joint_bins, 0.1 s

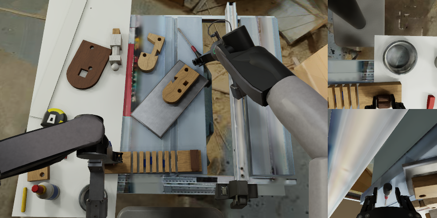R joints 88 9 -126 -38 -72 -42 -11, 653 -85 16, 37 23 -90, -52 85 0, 39. L joints -106 51 126 -116 12 -24 -65, 317 187 35, 0 3 -100, -4 100 3, 32. Camera 172 32 909, 33 0 -95, 1 -100 0

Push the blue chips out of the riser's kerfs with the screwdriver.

127 127 128 130 127 128 127 145 128 128 128 128 128 128 128 0
